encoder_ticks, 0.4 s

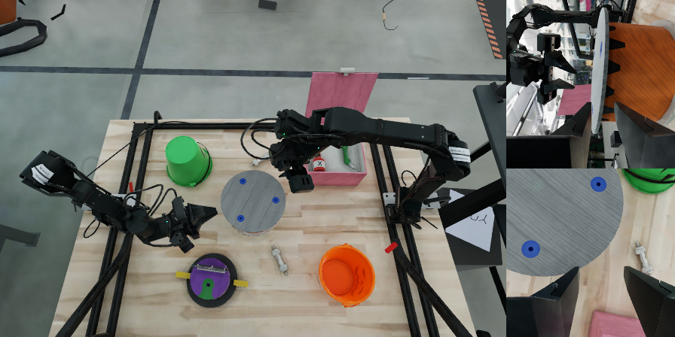R joints -14 98 92 -60 -6 -26, 82 -63 224, 0 44 -90, 98 20 10, 37. L joints -25 85 8 76 -43 85, -25 132 174, 30 -95 -1, -8 -1 -100, 19. Camera -254 5 919, 44 1 -90, -1 -100 -2
1894,3160,3099,1369,1975,1756,37,1761,3018,2141,2917,1556,3011,19

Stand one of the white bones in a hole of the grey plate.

1860,3210,3134,1346,1970,1685,36,1757,2945,2145,2819,1550,2941,61
